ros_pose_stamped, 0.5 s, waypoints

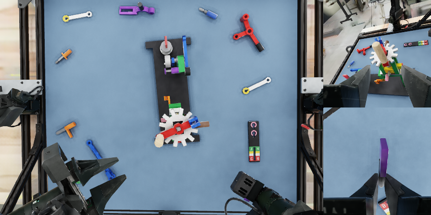R -258 -260 59, -4 3 -100, 52 85 1, 7. L -123 101 317, 41 -82 -41, -89 -26 -38, 38. Camera 4 2 697, -2 3 -100, 0 -100 -3
right_pose: {position: {x: -0.2583, y: -0.2596, z: 0.0594}, orientation: {x: -0.270, y: -0.963, z: -0.009, w: 0.023}}
right_gripper: {position: 0.0070}
left_pose: {position: {x: -0.1226, y: 0.1007, z: 0.3170}, orientation: {x: 0.605, y: -0.580, z: 0.514, w: 0.182}}
left_gripper: {position: 0.0383}

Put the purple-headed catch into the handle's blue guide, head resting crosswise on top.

right_pose: {position: {x: -0.2462, y: -0.2199, z: 0.0733}, orientation: {x: -0.253, y: -0.960, z: -0.099, w: 0.062}}
right_gripper: {position: 0.0000}
left_pose: {position: {x: -0.1225, y: 0.1006, z: 0.3169}, orientation: {x: 0.605, y: -0.581, z: 0.513, w: 0.181}}
left_gripper: {position: 0.0391}
